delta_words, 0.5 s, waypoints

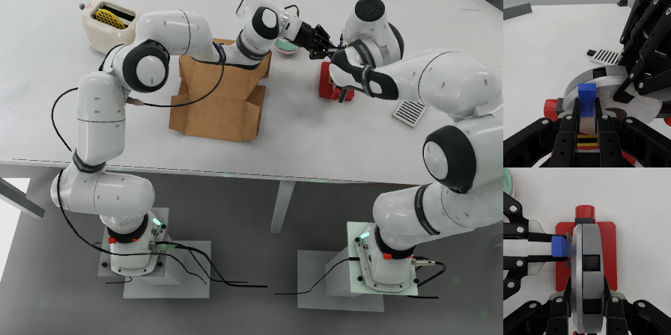R 313 984 811, 8 94 32, 98 -2 -17, 31. L 285 989 861, 89 42 -16, -17 -1 -99, 18. Camera 1129, 1 91 41, 100 -1 0

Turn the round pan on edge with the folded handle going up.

R right 3 down 5 near 1 tipaway 0 close 31 L left 1 down 14 near 3 tipaway 1 tipright 1 close 18
